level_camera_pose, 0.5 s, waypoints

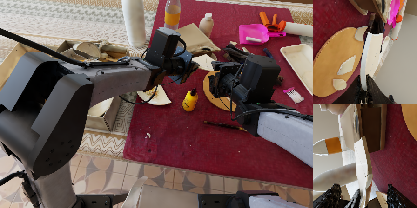R 189 431 346, -20 45 87, 1 89 -46, 49. L 135 440 374, 77 48 43, 30 -86 42, 7. Camera 561, 0 89 45, 100 0 0
R547608337480545587501589454049 L534610343577548543530414542007

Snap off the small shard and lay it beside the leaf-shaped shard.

R547609337480548585498587450040 L534610343577548543530414542000
